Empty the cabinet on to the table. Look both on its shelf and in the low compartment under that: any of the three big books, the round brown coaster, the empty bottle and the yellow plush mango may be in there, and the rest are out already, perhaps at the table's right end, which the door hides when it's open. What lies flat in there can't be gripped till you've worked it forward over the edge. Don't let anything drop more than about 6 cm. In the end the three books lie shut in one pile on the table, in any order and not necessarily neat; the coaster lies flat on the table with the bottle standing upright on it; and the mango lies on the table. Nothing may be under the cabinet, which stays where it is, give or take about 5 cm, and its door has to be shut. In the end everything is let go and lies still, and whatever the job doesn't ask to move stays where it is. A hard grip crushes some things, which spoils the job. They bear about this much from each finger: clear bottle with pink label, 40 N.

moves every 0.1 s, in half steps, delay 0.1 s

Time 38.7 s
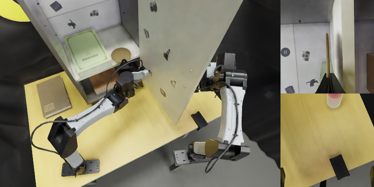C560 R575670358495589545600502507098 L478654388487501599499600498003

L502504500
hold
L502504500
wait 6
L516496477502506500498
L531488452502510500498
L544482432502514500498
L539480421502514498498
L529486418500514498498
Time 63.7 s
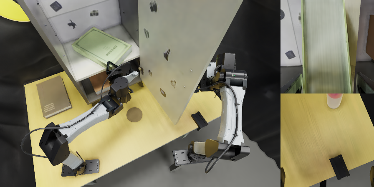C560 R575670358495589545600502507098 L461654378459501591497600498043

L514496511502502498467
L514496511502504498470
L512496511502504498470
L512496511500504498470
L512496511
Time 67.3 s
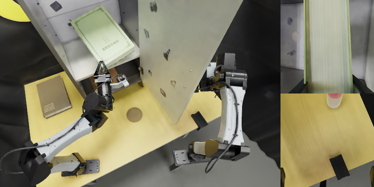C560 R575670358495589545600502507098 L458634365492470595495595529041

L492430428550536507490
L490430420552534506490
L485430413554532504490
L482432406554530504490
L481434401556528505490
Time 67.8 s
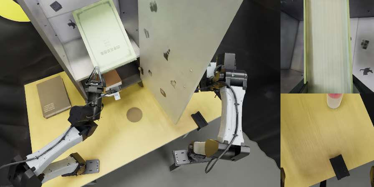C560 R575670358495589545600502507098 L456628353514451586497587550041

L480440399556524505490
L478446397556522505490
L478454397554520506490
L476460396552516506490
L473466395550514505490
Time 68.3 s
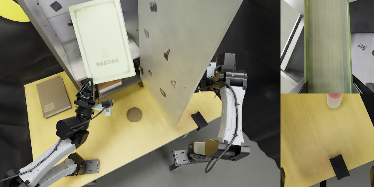C560 R575670358495589545600502507098 L454622336533432566504571571041

L469472394551510503490
L454480403546504498490
L442486413541498493490
L444492440529494488490
L431498460519488482490
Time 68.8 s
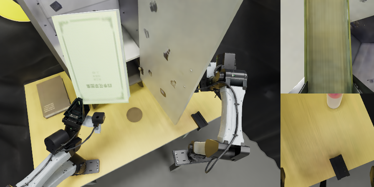C560 R575670358495589545600502507098 L449618316542418539508546588041

L421506476508484475490
L417514494500482473490
L408518510493478466490
L401520519490476461490
L416526534481480465490
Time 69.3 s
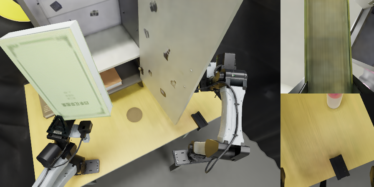C560 R575670358495589545600502507098 L436617302532409524504527596041

L409534549476478460490
L397538557473476455490
L409536566471480456490
L399544575467478454490
L392548580466478449490
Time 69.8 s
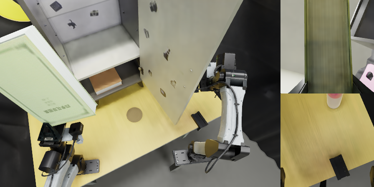C560 R575670358495589545600502507098 L425619298520405524494523597041

L403546576467478456490
L397552583464480453490
L392558588463478455490
L398558586465478457490
L390566594461478456490
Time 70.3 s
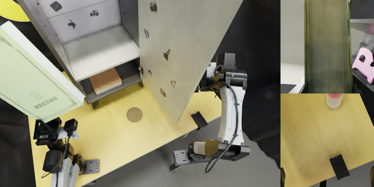C560 R575670358495589545600502507098 L415624303507406533486531594041

L388572596459478454490
L393568584462478459490
L393576584462480459490
L391580582462478461490
L401574574465480463490
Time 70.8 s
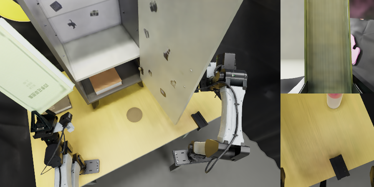C560 R575670358495589545600502507098 L404632314493412547481548586041

L406576569465482465490
L410578564466482470490
L419570551471482473490
L421572550471482475490
L423576550470484477490
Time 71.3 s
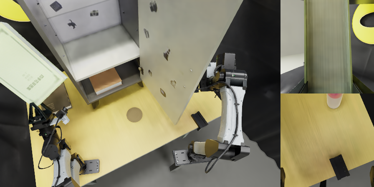C560 R575670358495589545600502507098 L392643326480426564481567571041

L432566538476484480490
L434568536476484480490
L440568531475484482490
L445556524480484487490
L443562524478484489490
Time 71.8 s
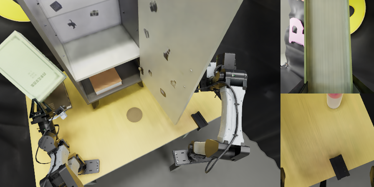C560 R575670358495589545600502507098 L383657336473444578487583555041

L445568524477484491490
L450558520481484494490
L453562518479484495490
L453560516478484497490
L457550511482484500490
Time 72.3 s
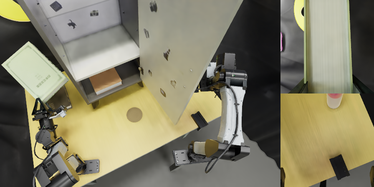C560 R575670358495589545600502506098 L377673344471465589493594535041

L454558512482484500490
L454562512480486499490
L457552511483486502490
L455548506483486502490
L458542505487486505490
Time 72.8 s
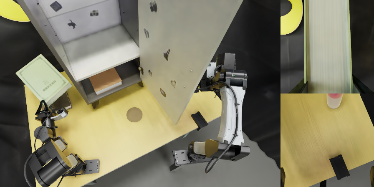C560 R575670358495589545600502507098 L373689348470484594500599516041

L455538506487486505490
L460518503494486509490
L463506502498488510490
L463494502501488513490
L462492504501488513490
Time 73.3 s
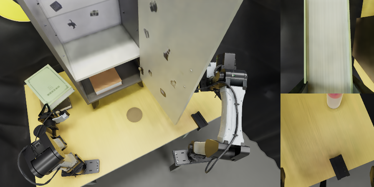C560 R575670358495589545600502507098 L370702349469500595506600502041

L464492504501488513490
L467490503503488513490
L467490503504490511490
L467490501504490511490
L467486501503490513490
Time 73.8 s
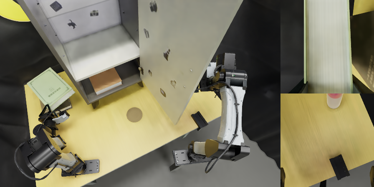C560 R575670358495589545600502507098 L368707350470505595507600497041

L469484503503490513490
L470484504503490513490
L473484502506490512490
L473482500506488512490
L473478500508490512490
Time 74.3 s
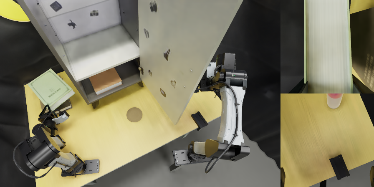C560 R575670358495589545600502507098 L368709351470507595507600495041

L473474500507490514490
L473472500509490514490
L476472499509490512490
L482472498509490512490
L488474497508492510490
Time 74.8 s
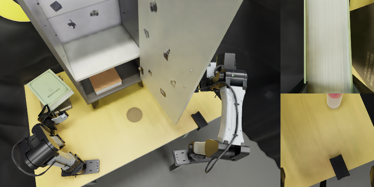C560 R575670358495589545600502507098 L365709351468507594506600495041

L492478498506496508490
L498484500505498505490
L500490500
L502492500
L502492500
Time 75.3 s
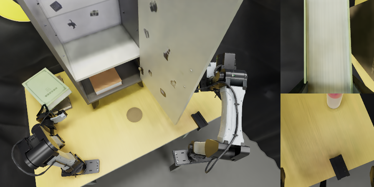C560 R575670358495589545600502506098 L364707351465504594503600497041

L502494500
L502494500
L502494500
L502508500500500500490
L500522500497500495490
L500532500495500495490
L500538500494500492490
L500536500494500492490
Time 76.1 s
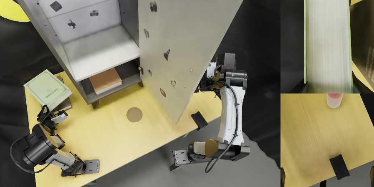C560 R575670358495589545600502506098 L364711351465508593506600494041

L500532498495500495490
L502526498497500495490
L502524498497500495490
L504514499498500498514
L505514497
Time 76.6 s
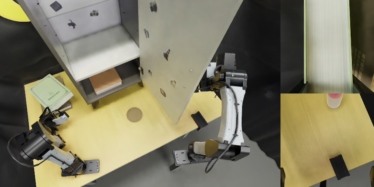C560 R575670358495589545600502506098 L363717351465513593510599490041

L507526497493502494534
L510556492481502483522
L515584489465502474511
L517604488450500468500
L519608488442500466500
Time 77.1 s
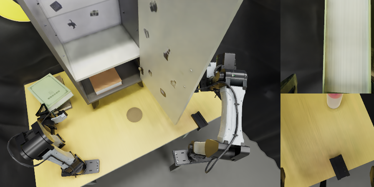C560 R575670358495589545600502506098 L362711352464507593504600494075

L520614484437500463500
L524624483431502462500
L527630480427502459500
L534624479427504461500
L538616476427504461500
